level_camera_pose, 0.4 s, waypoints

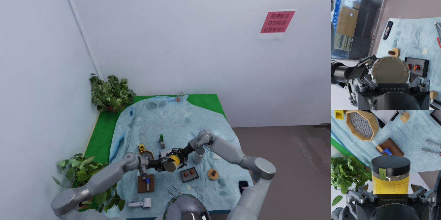R 19 1082 477, -73 58 -36, 65 44 -62, 102. L 20 1075 461, 84 51 15, -45 83 -31, 84. Camera 1345, -2 75 67, 100 2 0
R505771369427558464565544438102 L505769365584551515455583469084

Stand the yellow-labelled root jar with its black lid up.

R504771369427558464565543438050 L505769365584551515455583468043
